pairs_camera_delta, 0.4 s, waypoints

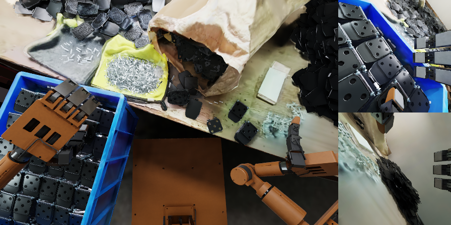R 495 36 539, -1 -85 53, -100 0 -1, 114, tips -129 -30 147, -227 -163 110, -205 -195 107, -177 -221 95. L -298 19 547, -27 -5 96, -6 -100 -7, 62, tips -132 58 131, -155 126 129, -131 154 129, -104 177 117. Camera 636, 1 -17 -98

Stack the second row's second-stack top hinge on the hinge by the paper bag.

R: position x=+0 y=+0 z=+0 index index_x=+1 index_y=+0 index_z=+1 middle middle_x=+1 middle_y=+0 middle_z=+1 ring ring_x=+0 ring_y=+0 ring_z=+0 | L: position x=-12 y=+22 z=-12 rotation rx=-1.3 ry=-3.0 rz=-1.7 grip=+14 thumb thumb_x=+0 thumb_y=-5 thumb_z=+4 index index_x=-15 index_y=+13 index_z=-2 middle middle_x=-14 middle_y=+14 middle_z=-3 ring ring_x=-13 ring_y=+13 ring_z=-3
